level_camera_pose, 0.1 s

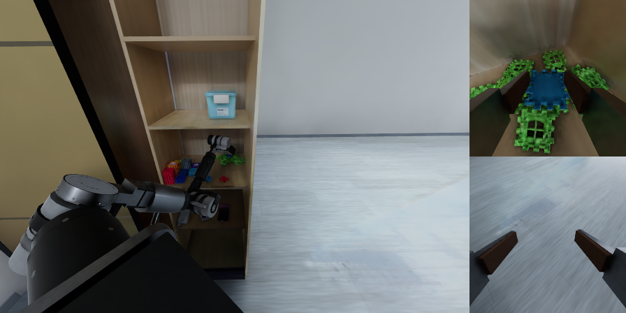R 779 794 118, 49 66 56, 75 0 -66, 74. L -42 526 1010, 30 65 70, 91 1 -41, 43. Base. Head 40 29. Camera 584, 0 48 88, 100 1 0
R695699280549566556575500434074 L490631502530565570591501459043 B500500500 E500500

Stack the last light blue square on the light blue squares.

L489631502530565570591501460029
